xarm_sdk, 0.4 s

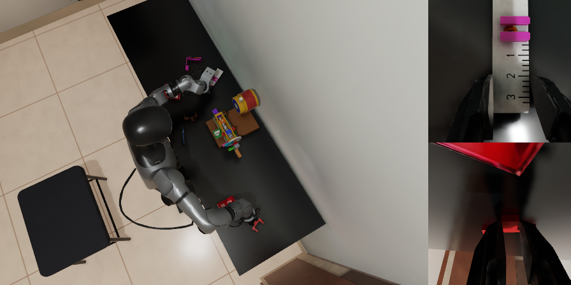R 240 -398 12, 19 -43 -88, 91 42 -1, 15. L 349 279 13, 47 30 -83, 54 -84 0, 35. Camera 87 -322 1257, 12 25 -96, 90 -44 0
right.set_servo_cartesian([239.5, -397.9, 12.1, -179.5, 27.9, 114.8])
right.set_gripper_position(161)
left.set_servo_cartesian([349.3, 278.7, 13.0, 179.9, -34.0, 32.8])
left.set_gripper_position(371)

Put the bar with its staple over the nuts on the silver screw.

right.set_servo_cartesian([240.7, -397.2, 17.5, -179.6, 28.0, 114.7])
right.set_gripper_position(0)
left.set_servo_cartesian([348.6, 278.8, 18.1, 179.9, -34.0, 32.8])
left.set_gripper_position(0)
